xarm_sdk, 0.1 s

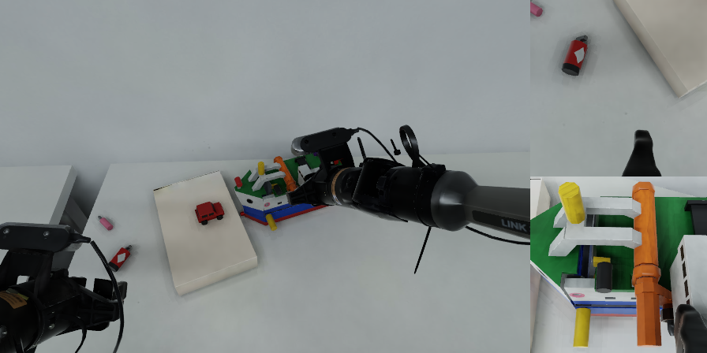R 437 -46 134, 67 22 -71, 33 -94 1, 18. L 226 264 176, 61 -9 -79, -13 -99 1, 52. Camera 37 36 585, 68 1 -73, -1 -100 -3
right.set_servo_cartesian([436.9, -45.6, 134.3, 179.2, -44.6, 19.7])
right.set_gripper_position(152)
left.set_servo_cartesian([226.3, 264.3, 175.9, 179.5, -37.9, -7.3])
left.set_gripper_position(444)

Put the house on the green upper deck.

right.set_servo_cartesian([438.8, -46.4, 134.6, 179.2, -44.6, 19.3])
right.set_gripper_position(0)
left.set_servo_cartesian([226.3, 264.3, 176.0, 179.5, -37.9, -7.3])
left.set_gripper_position(446)
